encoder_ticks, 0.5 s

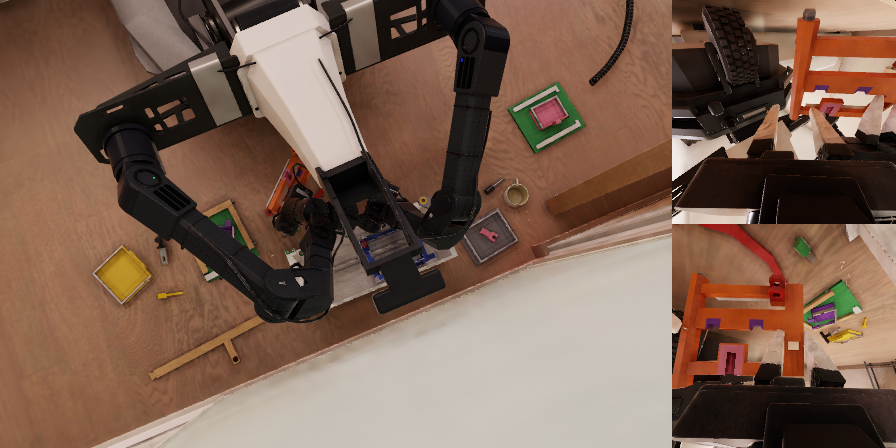R joints 51 126 -60 12 -43 15, 68 -132 148, -34 -33 -88, 67 -75 3, 24. L joints -33 145 -87 22 -48 -49, 4 -8 145, -76 -65 -2, 65 -76 4, 36. Camera 328 -115 1494, -13 6 -99, 42 91 0
2624,3481,1362,2179,1553,2216,24,1673,3698,1059,2294,1507,1496,36

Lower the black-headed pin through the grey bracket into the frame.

2624,3481,1362,2179,1553,2216,10,1642,3580,1115,2363,1716,1578,36
